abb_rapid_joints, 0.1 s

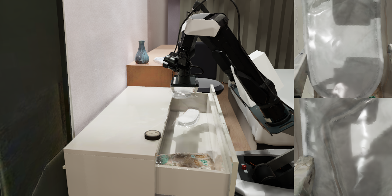R joints 45 98 -61 12 -5 -51, 277 -66 346, 3 42 -91, 100 -6 1, 82. L joints -38 94 -59 8 -16 61, 277 57 377, -6 -64 -77, -100 8 1, 100. Camera 321 1316 699, 11 -95 -28, -99 -11 -1
T_ROB_R: MoveAbsJ [45.1,98.5,-61.4,11.6,-5.3,-51.2], vmax, fine, tool0;
T_ROB_R: g_MoveTo 81.5;
T_ROB_L: MoveAbsJ [-38.4,94.4,-59.4,8.3,-16.1,61.1], vmax, fine, tool0;
T_ROB_L: g_MoveTo 100.1;

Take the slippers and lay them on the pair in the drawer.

T_ROB_R: MoveAbsJ [45.1,98.2,-61.0,11.5,-4.9,-51.2], vmax, fine, tool0;
T_ROB_R: g_MoveTo 40.3;
T_ROB_L: MoveAbsJ [-35.3,88.0,-58.6,11.3,-15.8,58.1], vmax, fine, tool0;
T_ROB_L: g_MoveTo 100.7;
